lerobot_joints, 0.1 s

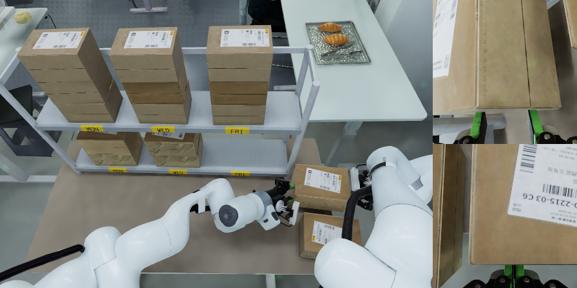R joints 12 0 -52 -126 26 114 -137, 432 -645 106, 13 42 -90, 99 -11 9, 0. L joints -63 61 7 -60 19 179 33, 461 -431 90, 46 -70 -54, -71 7 -70, 42. Camera -7 -210 1118, 56 6 -82, 2 -100 -6
{"right_j1.pos": 12.2, "right_j2.pos": -0.5, "right_j3.pos": -51.5, "right_j4.pos": -126.4, "right_j5.pos": 25.8, "right_j6.pos": 114.3, "right_j7.pos": -136.9, "right_grip.pos": 0, "left_j1.pos": -62.5, "left_j2.pos": 60.7, "left_j3.pos": 6.9, "left_j4.pos": -60.3, "left_j5.pos": 19.3, "left_j6.pos": 178.6, "left_j7.pos": 32.9, "left_grip.pos": 51}

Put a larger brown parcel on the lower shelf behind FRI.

{"right_j1.pos": 12.8, "right_j2.pos": -6.4, "right_j3.pos": -49.8, "right_j4.pos": -127.8, "right_j5.pos": 21.7, "right_j6.pos": 113.4, "right_j7.pos": -132.3, "right_grip.pos": 0, "left_j1.pos": -65.0, "left_j2.pos": 55.5, "left_j3.pos": 9.6, "left_j4.pos": -65.8, "left_j5.pos": 19.3, "left_j6.pos": 178.7, "left_j7.pos": 30.6, "left_grip.pos": 52}
